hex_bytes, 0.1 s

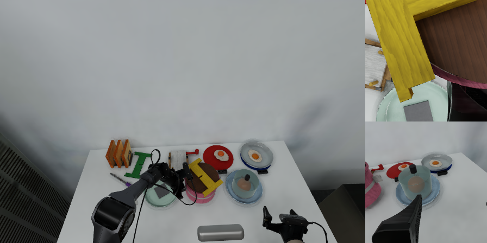R 364 811 291, 5 36 93, 99 9 -9, 100. L -20 867 420, 39 92 11, 28 -1 -96, 10. Camera 959, -2 71 70, 100 2 0

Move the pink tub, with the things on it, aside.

8008008008008008000007FE800805800800800FFF
